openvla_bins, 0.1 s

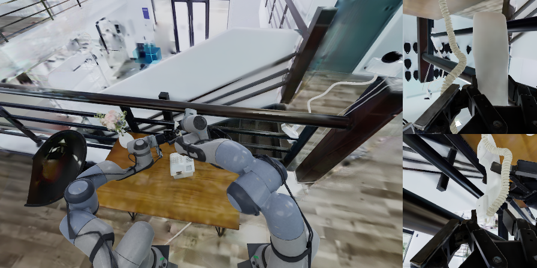R -136 -52 1127, -38 0 93, -73 62 -30, 44. L -165 1 1242, 89 -26 37, -44 -65 62, 46. Camera 1126, -2 -63 -77

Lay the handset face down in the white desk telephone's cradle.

134 128 117 128 128 128 149 128 128 128 128 128 128 15
